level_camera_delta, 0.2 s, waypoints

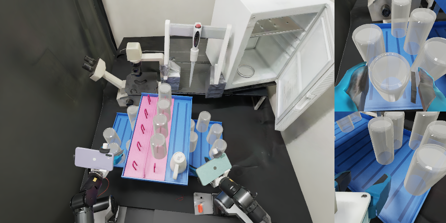R 143 919 304, -37 62 69, 88 0 47, 80. L -279 871 355, 11 57 81, 99 2 -15, 53. Camera 993, -1 83 56, 100 1 0

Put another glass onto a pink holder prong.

R500500500500500500501 L500489503501499498459
